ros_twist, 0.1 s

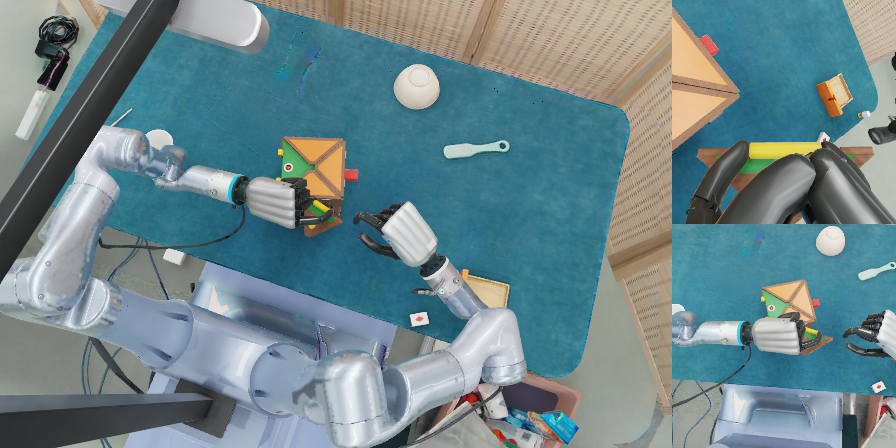R 295 -136 266, -26 89 -36, 36 44 82, 27, tips -21 90 117, -41 112 145, -39 76 93, -50 75 74, -64 75 60. L 320 -49 240, 28 -68 -68, -38 -72 57, 51, tips 14 88 129, 34 127 151, 30 72 85, 43 78 70, 57 75 56. Camera 7 -193 1224, 28 10 -95, 34 -94 0

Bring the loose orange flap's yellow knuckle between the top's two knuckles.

right_twist: {linear: {x: -0.006, y: 0.004, z: -0.001}, angular: {x: 0.00, y: 0.01, z: 0.03}}
right_gripper: {position: 0.032}
right_thumb: {thumb_x: 0.000, thumb_y: 0.000, thumb_z: 0.000}
right_index: {index_x: 0.000, index_y: 0.000, index_z: 0.000}
right_middle: {middle_x: 0.000, middle_y: 0.000, middle_z: 0.000}
right_ring: {ring_x: 0.000, ring_y: 0.000, ring_z: 0.000}
right_little: {little_x: 0.000, little_y: 0.000, little_z: 0.000}
left_twist: {linear: {x: -0.014, y: -0.050, z: 0.004}, angular: {x: 0.00, y: -0.05, z: -0.20}}
left_gripper: {position: 0.003}
left_thumb: {thumb_x: 0.000, thumb_y: 0.000, thumb_z: 0.000}
left_index: {index_x: 0.000, index_y: 0.000, index_z: 0.000}
left_middle: {middle_x: 0.000, middle_y: 0.000, middle_z: 0.000}
left_ring: {ring_x: 0.000, ring_y: 0.000, ring_z: 0.000}
left_little: {little_x: 0.000, little_y: 0.000, little_z: 0.000}
